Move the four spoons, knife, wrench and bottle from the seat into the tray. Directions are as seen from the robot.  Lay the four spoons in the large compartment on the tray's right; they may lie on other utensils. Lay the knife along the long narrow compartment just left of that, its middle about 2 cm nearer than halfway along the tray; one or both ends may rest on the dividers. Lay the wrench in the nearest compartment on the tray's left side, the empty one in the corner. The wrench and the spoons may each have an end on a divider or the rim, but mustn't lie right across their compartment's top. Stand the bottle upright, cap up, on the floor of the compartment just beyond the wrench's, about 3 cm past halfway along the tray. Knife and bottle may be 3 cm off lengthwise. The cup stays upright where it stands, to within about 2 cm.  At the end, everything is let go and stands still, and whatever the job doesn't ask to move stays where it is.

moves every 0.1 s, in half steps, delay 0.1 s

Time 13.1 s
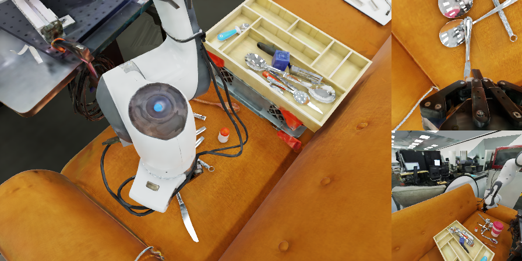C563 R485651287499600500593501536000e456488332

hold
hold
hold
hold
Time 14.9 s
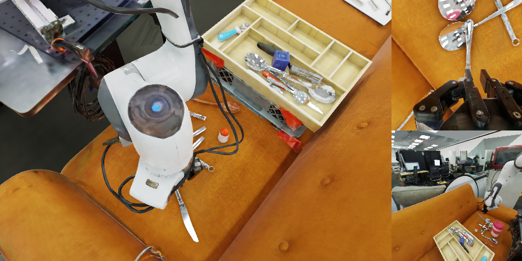C563 R483658289499600500592501538027e456494331

R507578493
R510566487
R510554483
R512548483
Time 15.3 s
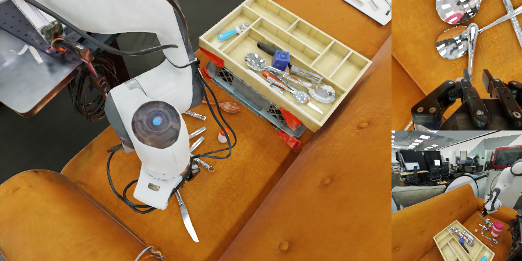C563 R483668290500600500592500539027e456503330

R512544485
R511540489
R509538489
R509534489
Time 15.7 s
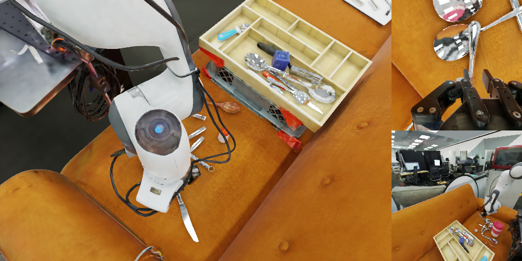C563 R483672290500600500592500539027e456507330

R507532489
R507532489
R507526489
R507522489
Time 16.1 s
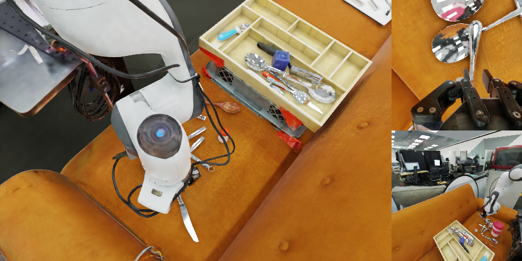C563 R483675290500600500592500539027e456510330

R507516491
R507512491
R507510491
R507510491
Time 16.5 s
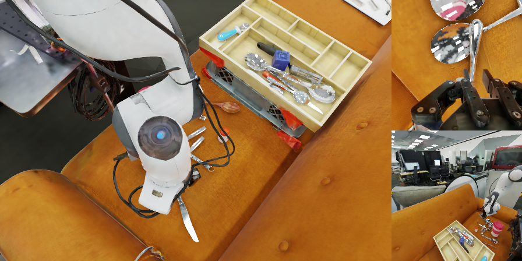C563 R483676289500600500592500539027e456512330

R505508493
R502508496
R500504500
hold
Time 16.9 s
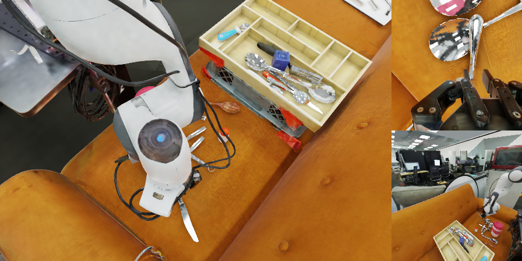C563 R484677288501600499592499540027e456513329

hold
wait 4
R496506502
R494512503502504502500
R490518503502506504500
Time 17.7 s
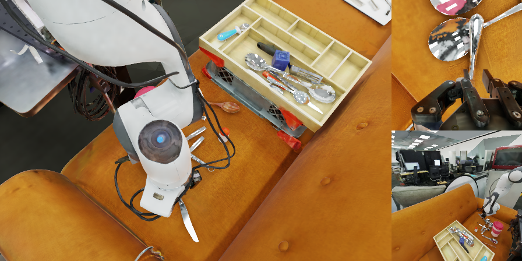C563 R484678288501600500592499540027e455514329

R490522501500506504500
R492524499500506502500
R494524497500506502500
R494520495500506502500
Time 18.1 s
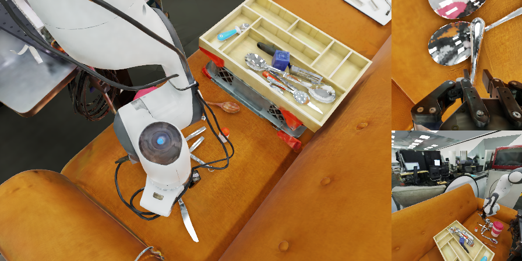C563 R483680289501600501592499540027e455516329

R496516496
R496514496
R496510496
R496508496
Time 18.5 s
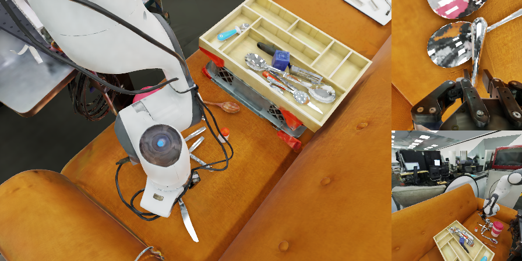C563 R483682289501600500592499539027e455517329

R496506496
R496506496
R496504498
R496504498
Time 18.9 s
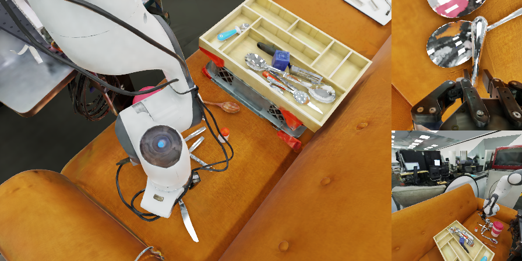C563 R483682289501600501592499539027e455518329

R496504498
R496504498
hold
hold
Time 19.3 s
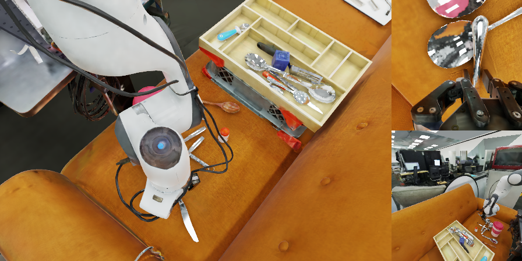C563 R483683289500600501593500537027e455518329

hold
hold
hold
hold
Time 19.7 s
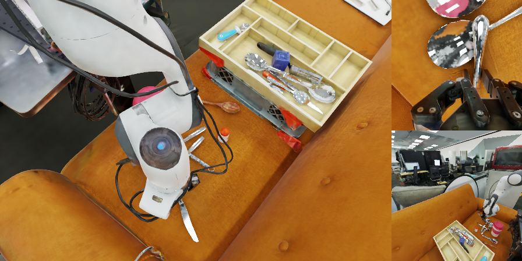C563 R483683289500600500593500537027e455519330

hold
hold
hold
hold
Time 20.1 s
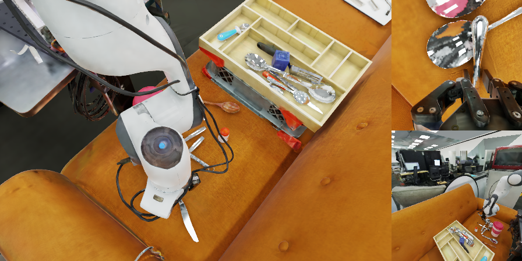C563 R483683289500600500593500537027e455519330

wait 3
R500498500500500500473
R500498500500500500473
R500498500500500500476
R500498500500500500485
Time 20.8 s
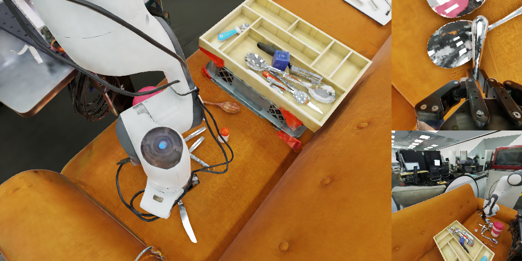C563 R483683289500600500593500537012e455519330

R500498500500500500488
R500498500500500500488
R500498500500500500488
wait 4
R500476500
R500454500
R500422502
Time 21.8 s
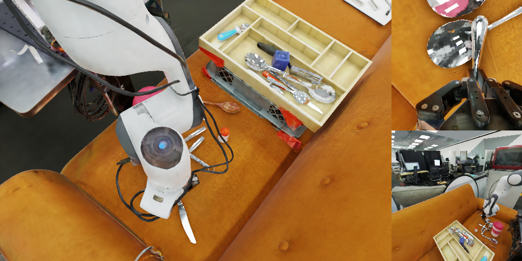C563 R483682288500600500593500537012e456516330

R497394506
R495364509502498502490
R490342515502496502490
R488328521504492502490
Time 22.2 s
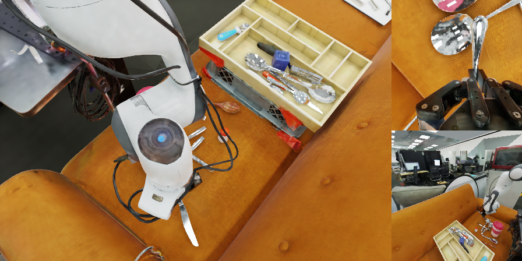C563 R485668286501600499593500537012e456504330

R483320526506488505490
R490322539506486505490
R496324552506482505490
R515346580506480505490
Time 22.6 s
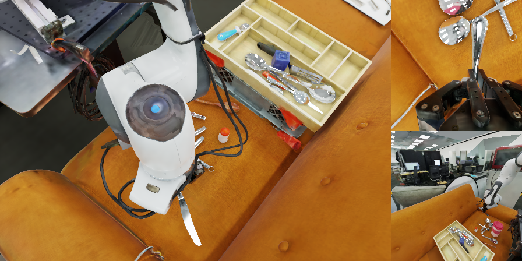C563 R486645287500600500592500539012e455484333

R529366602506478505490
R527406598504482502490
R519440579502486502490
R508464555502492502490
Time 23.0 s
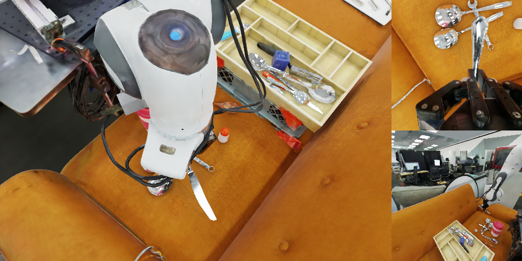C563 R492630299498600502588501547012e456470341

R500478536
R499482524
R502482520
R506480519500496500490
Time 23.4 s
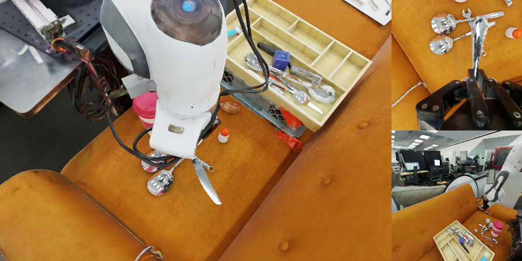C563 R493629303497600503588501548012e457467344

R508480521
R506480517
R502482514
R501484510
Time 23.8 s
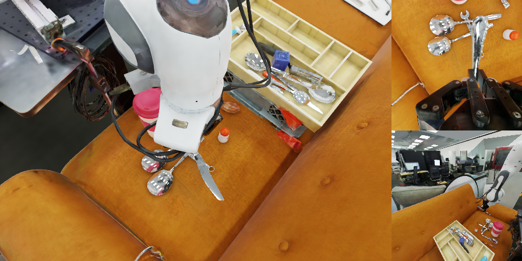C563 R494628305497600503587501549012e458466345

R499484508
R499486506
R499486506
R499486506
R500490504
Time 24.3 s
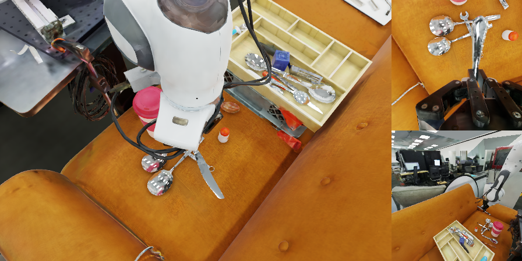C563 R494627305497600503587501549012e457465345

R500494504
hold
hold
hold
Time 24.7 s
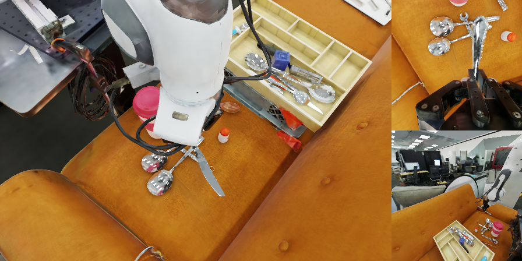C563 R494626306497600503587501550012e457464346

hold
hold
hold
hold
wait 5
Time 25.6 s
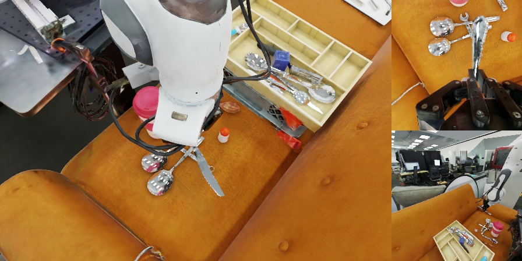C563 R493626306497600503587501549012e457464346

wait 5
R518504522500496500490
R533504548
R535504550500494500490
R539504565500494502490
R542502571500494502490
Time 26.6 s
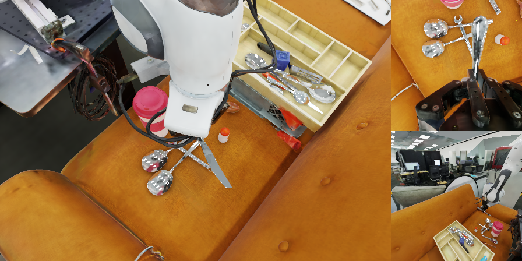C563 R499627312498600504586500552012e459464348

R545502580500494502490
R535500564
R535500566500494502490
R535500568500494502490
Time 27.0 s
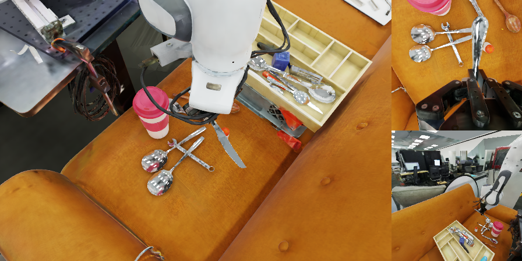C563 R506627322497600505584500555012e463464353

R540500577500494502490
R531500564
R533500568500496502490
R534500570500496502490
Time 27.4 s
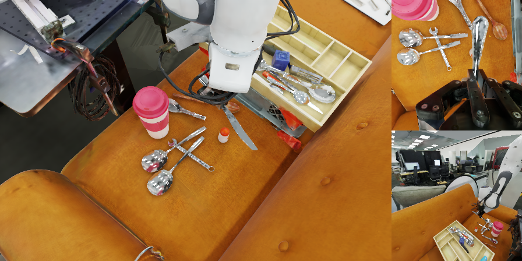C563 R512627333497600505582500558012e467464358

R540502577500494502490
R531502564
R535502566500496504490
R538504569500496504490
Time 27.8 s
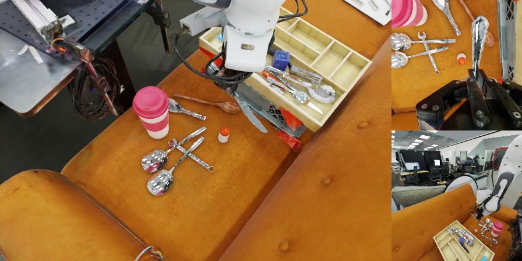C563 R518627343496600505579500561012e471464363

R546504574500496504490
R542504559
R543504561500496502490
R545506563502496502490
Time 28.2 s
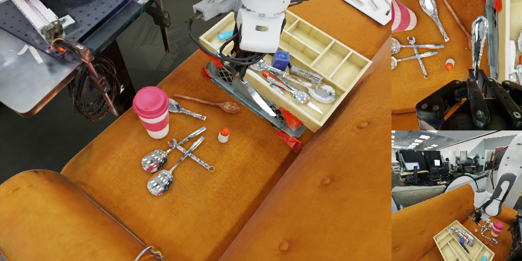C563 R524627354495600505577500563012e474465369

R550508572502494502490
R542508559
R545508563500496502490
R547508568500496502490
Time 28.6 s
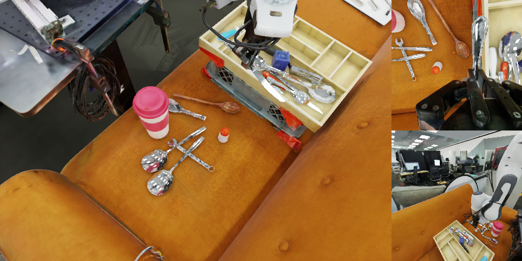C563 R530628363495600506575500566012e476466373

R552508574502496502490
R543508563
R545508565502498502490
R547510568502496502490
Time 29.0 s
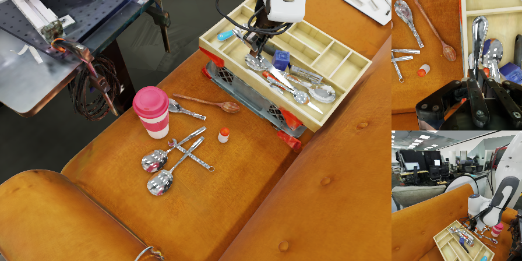C563 R537628374494600506573500569012e479468378

R554510575502496502490
R545510563
R547510566500496502490
R548510570500496504490
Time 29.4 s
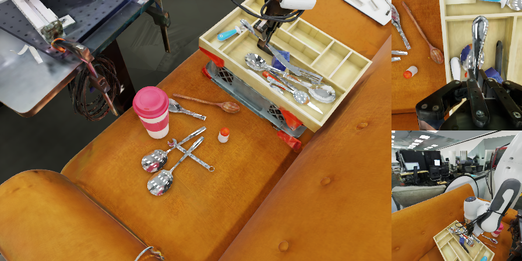C563 R543628383494600507570500571012e481470383

R553510579502496504490
R545510565
R547514568502496502490
R549518568
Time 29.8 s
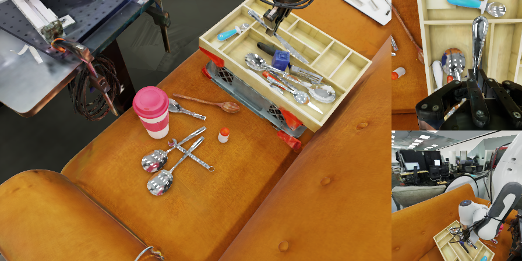C563 R550628394492599507568500573012e483473388

R545518563500496502490
R545534565
R543548565
R535566550
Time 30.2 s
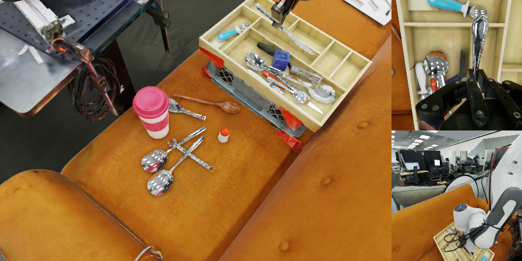C563 R556630403492599507566500575012e486478392

R528574535
R520564520
R515558508
R514548504
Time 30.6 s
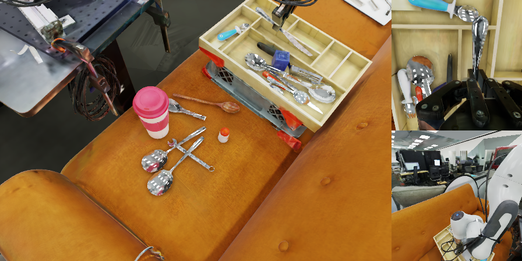C563 R558639407491599508566500575012e489486394

R512542503
R510536503
R508530503
R508526503
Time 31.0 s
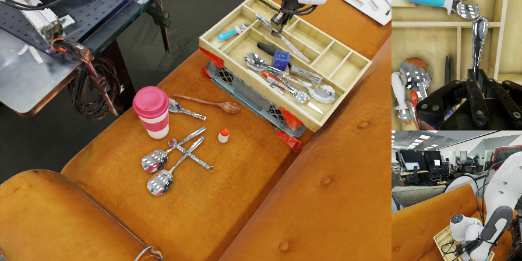C563 R558644407491599508567500574012e490490394

R508526503
R508526503
R508528503
R508522503
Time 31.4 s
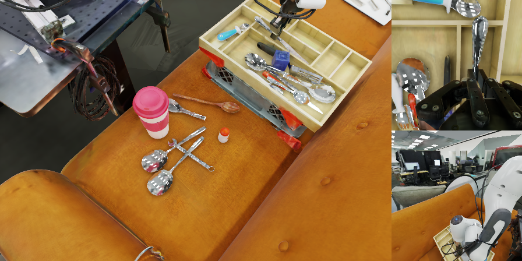C563 R558646407490599508567500574012e490493394

R508516503
R508512503
R508508503
R506506503
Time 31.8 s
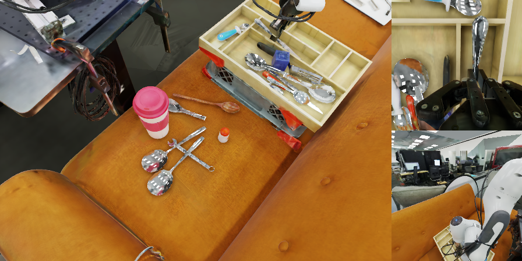C563 R559648407491599508567501575012e490494395

R504506502
R502504502
hold
hold
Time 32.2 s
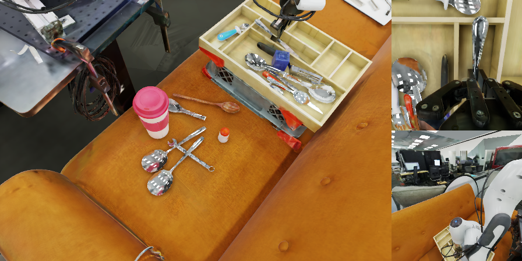C563 R559648408491599507567501575012e491495396

hold
hold
hold
hold
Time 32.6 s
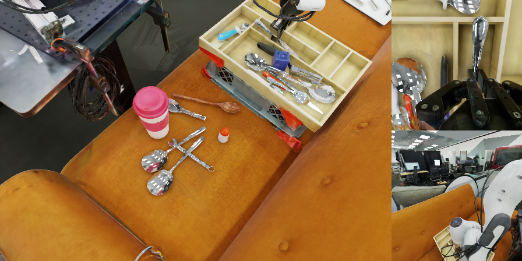C563 R559649407491599507567501574012e491495397

R498500500502500500514
R498500500502500500508
R498500500502500500507
hold
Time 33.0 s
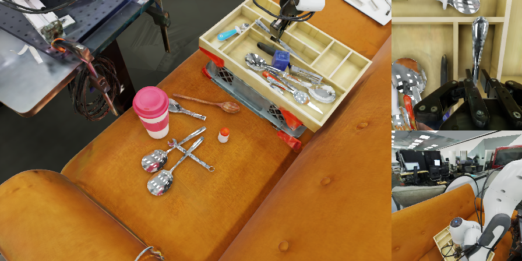C563 R559649407491599507567501574019e491495397

hold
hold
hold
R500498504
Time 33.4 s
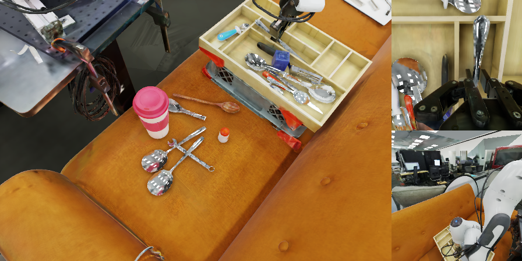C563 R559649407491599507567501574019e491495396

R500498504
hold
R500468498
R503438492
